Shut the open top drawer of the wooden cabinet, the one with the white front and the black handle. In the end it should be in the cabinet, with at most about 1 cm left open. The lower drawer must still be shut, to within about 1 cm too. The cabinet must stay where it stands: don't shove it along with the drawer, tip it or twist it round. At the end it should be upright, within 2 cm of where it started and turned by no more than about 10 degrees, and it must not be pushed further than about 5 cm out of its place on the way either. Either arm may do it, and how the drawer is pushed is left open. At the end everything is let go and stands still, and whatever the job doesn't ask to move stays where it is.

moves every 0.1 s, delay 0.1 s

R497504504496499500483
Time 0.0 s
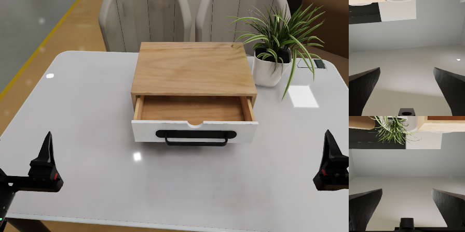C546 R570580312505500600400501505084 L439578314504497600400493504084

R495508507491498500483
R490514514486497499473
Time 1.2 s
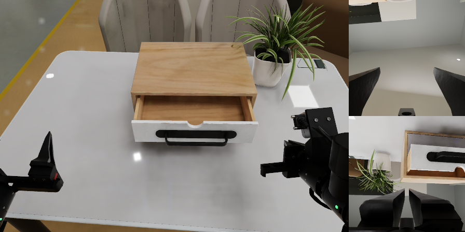C546 R556607328495547588400503492003 L439578314504497600400493504084

R484519524497499501500
R484522524497500501500
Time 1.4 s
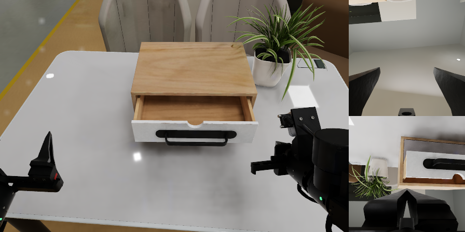C546 R553612331493551585400503491000 L439578314504497600400493504084

R484522523497500501500
R486519521499500501500
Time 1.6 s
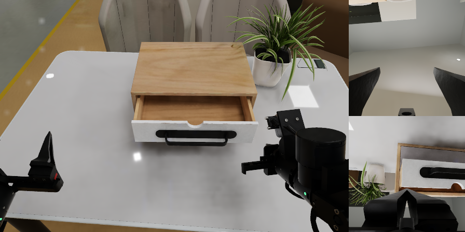C546 R551618334493555583401503490000 L439578314504497600400493504084

R488516518500500501500
R490513516500501501500
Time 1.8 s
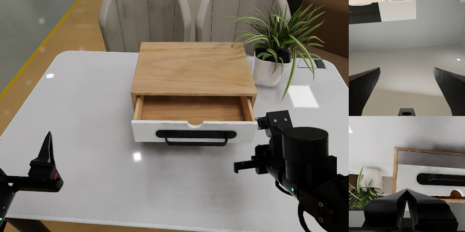C546 R548622336492557582401503489000 L439578314504497600400493504084

R492509515500501502500
R494508512
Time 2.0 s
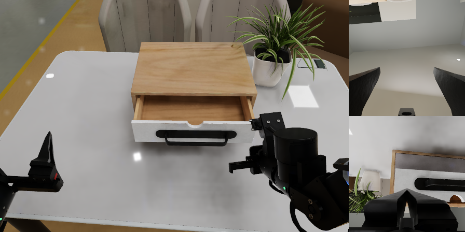C546 R547625338492558581401502489000 L439578314504497600400493504084

R496504509
R495503509
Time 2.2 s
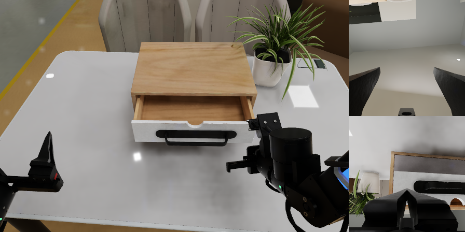C546 R546627339492559581401502489000 L439578314504497600400493504084

R495503509501500501500
R495505509
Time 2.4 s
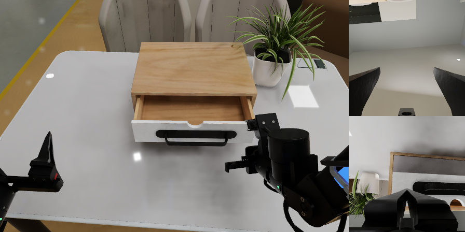C546 R545628339492559581401502489000 L439578314504497600400493504084

R496505509
R495505509500501501500
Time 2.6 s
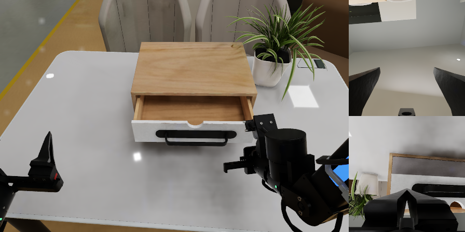C546 R545629340492559580401502488000 L439578314504497600400493504084

R496504508
R498502507
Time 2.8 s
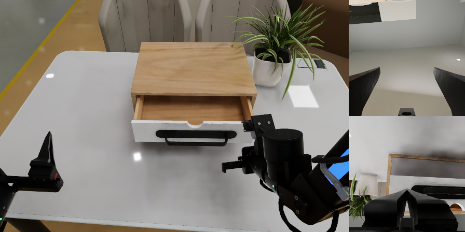C546 R544630341491559580401502488000 L439578314504497600400493504084

R499501505
R499500506
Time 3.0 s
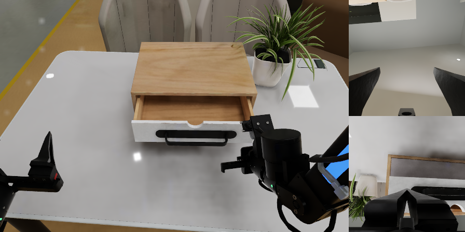C546 R544630341491560580401501488000 L439578314504497600400493504084

R499500505
R499500505
R499500505
R500500505
R500500505
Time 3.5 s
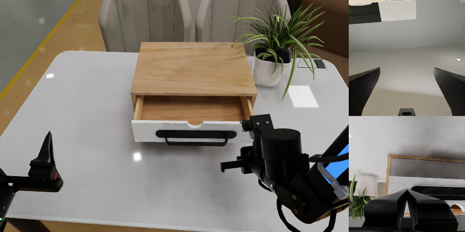C546 R544630341492559580401501488000 L439578314504497600400493504084

R500500504
R500500504
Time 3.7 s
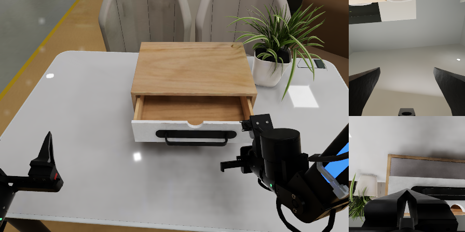C546 R544630341492559580401501489000 L439578314504497600400493504084

R500499504
R500499504
R500499504
R500499504
R500499504
R500499504
R500499504
R500500502
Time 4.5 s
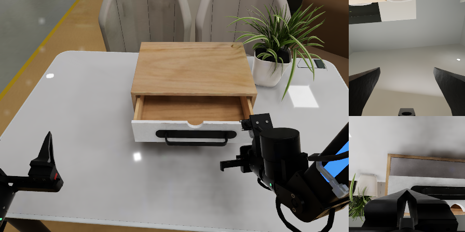C546 R543630342492559580401501489000 L439578314504497600400493504084

hold
hold
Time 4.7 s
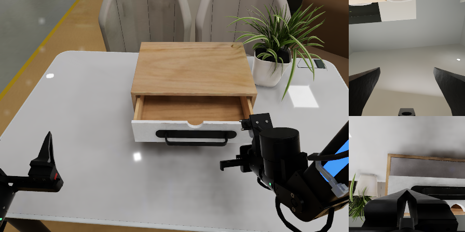C546 R543630342492559580401501489000 L439578314504497600400493504084

hold
R500500508
R500499515
R501500522
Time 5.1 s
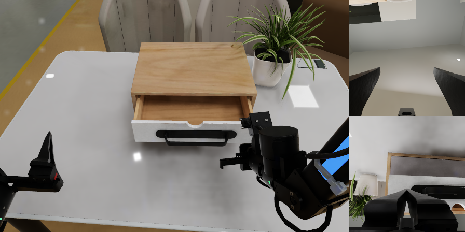C546 R544630344492558581401501490000 L439578314504497600400493504084

R500502526
R499503528
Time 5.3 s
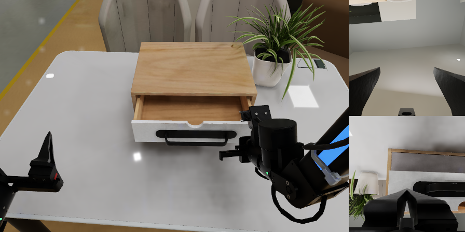C546 R544629349493558581400500491000 L439578314504497600400493504084

R499502529
R500501531
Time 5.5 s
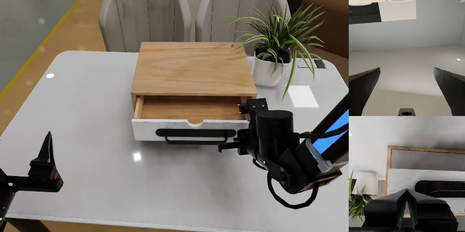C546 R544630354492559581400500490000 L439578314504497600400493504084

R500499533
R500499531
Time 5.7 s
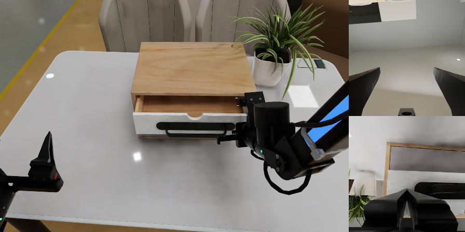C546 R544630360492559580400500490000 L439578314504497600400493504084

R500500527
R500500521
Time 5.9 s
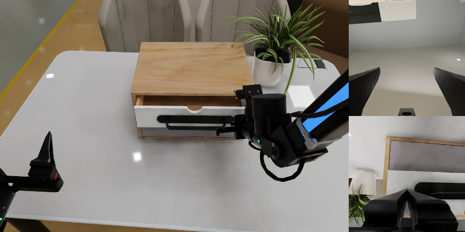C546 R544630366492559580400500490000 L439578314504497600400493504084

R500500517
R500500515
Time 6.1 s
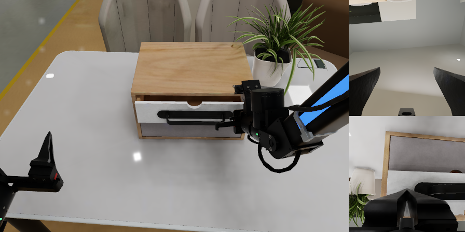C546 R544630370492559580400500490000 L439578314504497600400493504084

R500500513
R500500511
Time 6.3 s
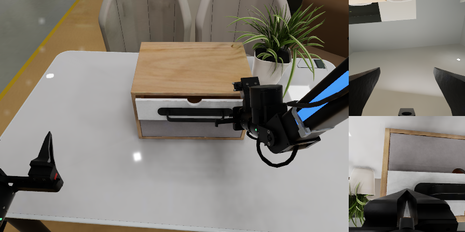C546 R544630372492559580400500490000 L439578314504497600400493504084

R500501509
R500501508
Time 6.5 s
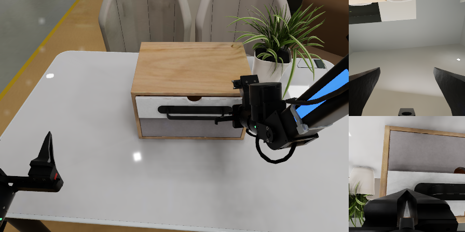C546 R544630374492559580400500490000 L439578314504497600400493504084

R500500509
R500500509
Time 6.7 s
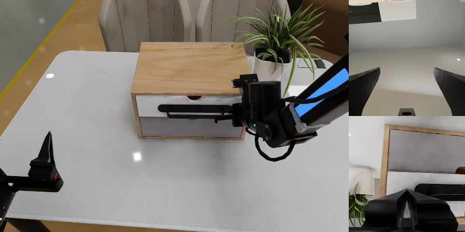C546 R544630375492559580400500490000 L439578314504497600400493504084

R500500508
R500499505
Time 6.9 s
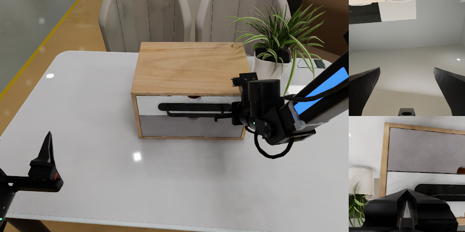C546 R544631376492560580401500490000 L439578314504497600400493504084

R500497504
R500497504
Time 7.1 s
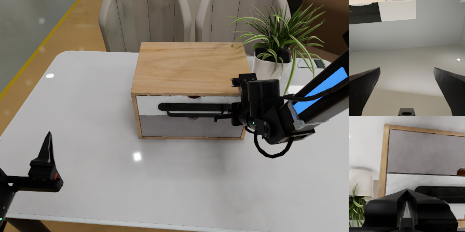C546 R544631376492561579401500490000 L439578314504497600400493504084

R500496505
R500496505
R500497504
R500496504
R500496505
R500497505
R500496504
R500496504
R500496504
R500496505
R500495495
R500493484
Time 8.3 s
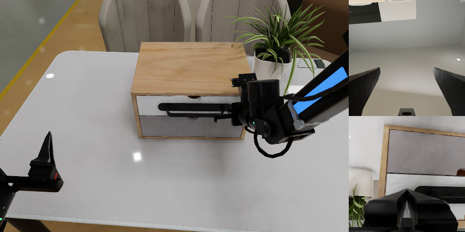C546 R544631376492561579401500489000 L439578314504497600400493504084

R500490472501499500540
R498490465500499499540
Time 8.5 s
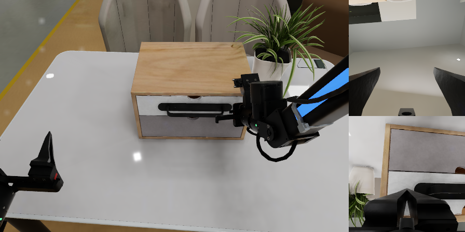C546 R545629373492559580401501490005 L439578314504497600400493504084

R498491469500499500540
R499491474500500500540
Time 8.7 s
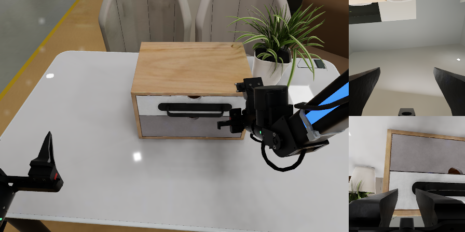C546 R545627367492559580401501489036 L439578314504497600400493504084

R499491478500500500540
R499491481500500500526
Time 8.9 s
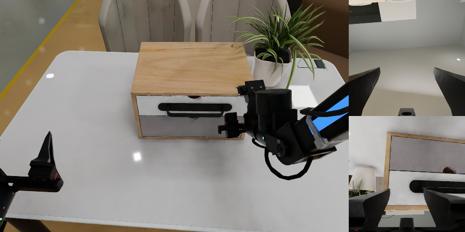C546 R544625362492559581401501489065 L439578314504497600400493504084

R499494484499500500510
R499496486
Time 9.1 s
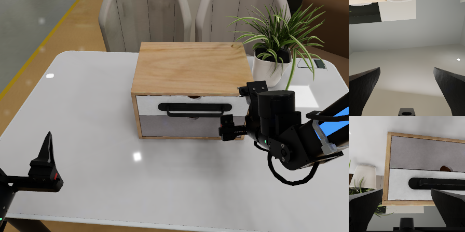C546 R544622359492558581401501489082 L439578314504497600400493504084

R499500490
R499498487
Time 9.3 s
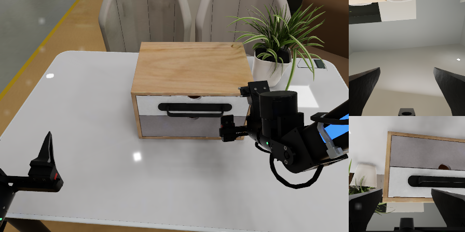C546 R544621358492558581401501489083 L439578314504497600400493504084

R500495482
R499496486
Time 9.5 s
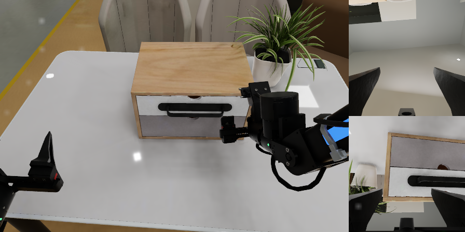C546 R544620356492558581401501489083 L439578314504497600400493504084

R500501493
R500505496
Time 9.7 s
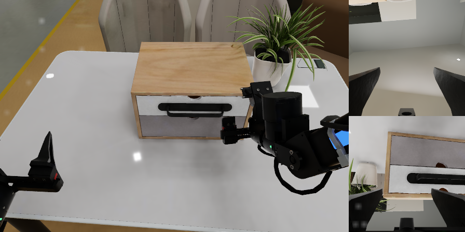C546 R544618354492558581401501489083 L439578314504497600400493504084

R500504496
R500504496
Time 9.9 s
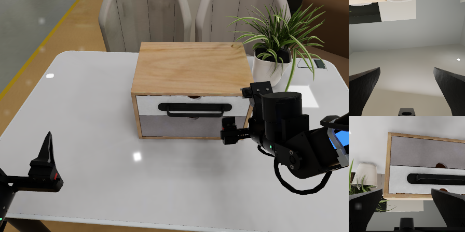C546 R544619354492558581401501489083 L439578314504497600400493504084

R500504496
R500504496
R500503497
R500503497
R499503497
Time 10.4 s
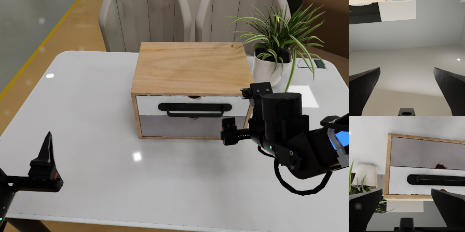C546 R544619353492558581401501489083 L439578314504497600400493504084

R499502498
R499502498
R500502498
R500501498
R500501498
R499502498
R500502498
R500502498
R500502498
R499502498
R499502498
R500502498
R500502498
R500502498
R500502498
R500502498
R500502499
hold
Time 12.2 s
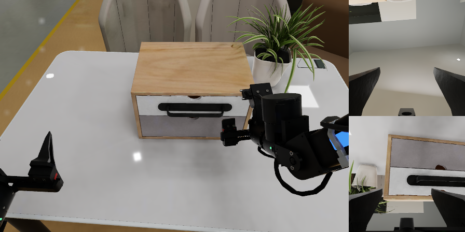C546 R544619353492559580401501489083 L439578314504497600400493504084

hold
hold
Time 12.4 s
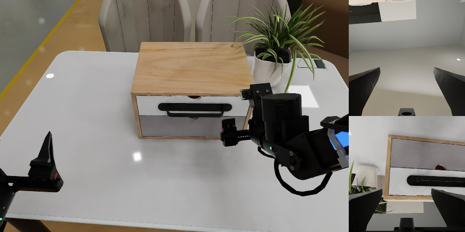C546 R544619353492559580401501489083 L439578314504497600400493504084

done
